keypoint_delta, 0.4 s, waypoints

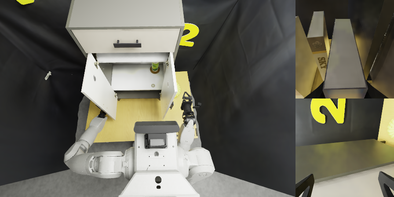R 281 1065 391, 1 34 94, 4 94 -34, 89. L -420 1398 484, 7 32 95, 100 -1 -7, 35. Camera 1607, -1 94 33, 100 1 0

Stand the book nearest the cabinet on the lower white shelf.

R500498499 L498489507487489504512489502
